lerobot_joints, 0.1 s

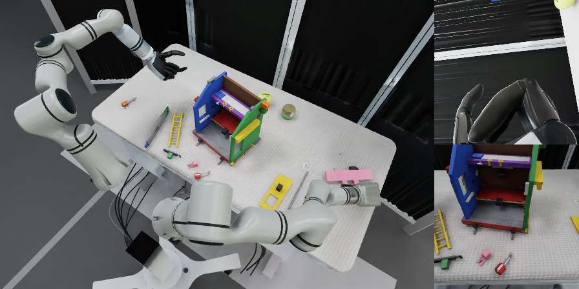R joints 32 -93 42 -48 -11 40 -33, 518 -505 27, 61 47 -64, 61 -79 0, 76, tips -21 81 126, -32 145 136, -29 87 77, -41 86 60, -60 81 54. L joints -37 -72 -78 -61 -103 68 60, 518 271 235, 87 -49 7, 12 7 -99, 70, tips 22 82 126, 42 139 142, 36 84 80, 48 85 63, 64 81 53. Camera -136 -338 976, 46 31 -83, 57 -82 0
{"right_j1.pos": 32.2, "right_j2.pos": -92.7, "right_j3.pos": 42.0, "right_j4.pos": -48.0, "right_j5.pos": -10.7, "right_j6.pos": 40.2, "right_j7.pos": -32.8, "right_grip.pos": 73, "right_thumb_x.pos": -21.1, "right_thumb_y.pos": 81.0, "right_thumb_z.pos": 125.8, "right_index_x.pos": -32.2, "right_index_y.pos": 145.0, "right_index_z.pos": 136.3, "right_middle_x.pos": -28.6, "right_middle_y.pos": 86.8, "right_middle_z.pos": 77.4, "right_ring_x.pos": -40.9, "right_ring_y.pos": 86.2, "right_ring_z.pos": 60.0, "right_little_x.pos": -59.8, "right_little_y.pos": 80.8, "right_little_z.pos": 54.2, "left_j1.pos": -36.5, "left_j2.pos": -72.3, "left_j3.pos": -78.0, "left_j4.pos": -61.0, "left_j5.pos": -103.1, "left_j6.pos": 67.6, "left_j7.pos": 60.3, "left_grip.pos": 68, "left_thumb_x.pos": 21.8, "left_thumb_y.pos": 82.1, "left_thumb_z.pos": 125.7, "left_index_x.pos": 42.5, "left_index_y.pos": 139.1, "left_index_z.pos": 141.6, "left_middle_x.pos": 35.6, "left_middle_y.pos": 84.5, "left_middle_z.pos": 80.5, "left_ring_x.pos": 48.5, "left_ring_y.pos": 85.2, "left_ring_z.pos": 63.2, "left_little_x.pos": 64.0, "left_little_y.pos": 80.8, "left_little_z.pos": 53.0}

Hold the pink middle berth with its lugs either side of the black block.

{"right_j1.pos": 33.7, "right_j2.pos": -94.5, "right_j3.pos": 42.1, "right_j4.pos": -45.2, "right_j5.pos": -10.8, "right_j6.pos": 39.5, "right_j7.pos": -32.6, "right_grip.pos": 79, "right_thumb_x.pos": -21.0, "right_thumb_y.pos": 81.8, "right_thumb_z.pos": 125.3, "right_index_x.pos": -32.3, "right_index_y.pos": 144.1, "right_index_z.pos": 136.4, "right_middle_x.pos": -28.6, "right_middle_y.pos": 86.8, "right_middle_z.pos": 77.3, "right_ring_x.pos": -40.9, "right_ring_y.pos": 86.2, "right_ring_z.pos": 60.0, "right_little_x.pos": -59.8, "right_little_y.pos": 80.8, "right_little_z.pos": 54.3, "left_j1.pos": -36.5, "left_j2.pos": -72.3, "left_j3.pos": -78.0, "left_j4.pos": -61.0, "left_j5.pos": -103.1, "left_j6.pos": 67.6, "left_j7.pos": 60.3, "left_grip.pos": 73, "left_thumb_x.pos": 21.7, "left_thumb_y.pos": 82.5, "left_thumb_z.pos": 125.4, "left_index_x.pos": 42.5, "left_index_y.pos": 138.2, "left_index_z.pos": 141.6, "left_middle_x.pos": 35.6, "left_middle_y.pos": 84.5, "left_middle_z.pos": 80.5, "left_ring_x.pos": 48.5, "left_ring_y.pos": 85.2, "left_ring_z.pos": 63.2, "left_little_x.pos": 64.1, "left_little_y.pos": 80.8, "left_little_z.pos": 53.1}
